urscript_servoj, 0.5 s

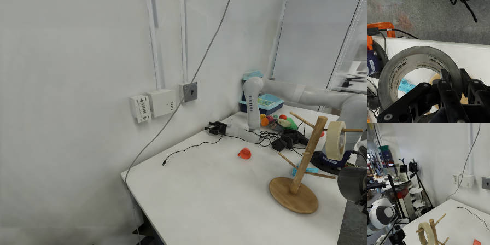R joints -98 56 92 -161 -93 99 66, 344 -73 157, 8 -48 -88, 2 88 -48, 20. Camera 441 470 560, 70 -55 -45, -64 -77 -5
servoj([-1.7035, 0.9697, 1.6100, -2.8050, -1.6254, 1.7265, 1.1521])
rq_move(198)

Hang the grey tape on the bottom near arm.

servoj([-1.7085, 0.9816, 1.6162, -2.7994, -1.6255, 1.7176, 1.1458])
rq_move(254)
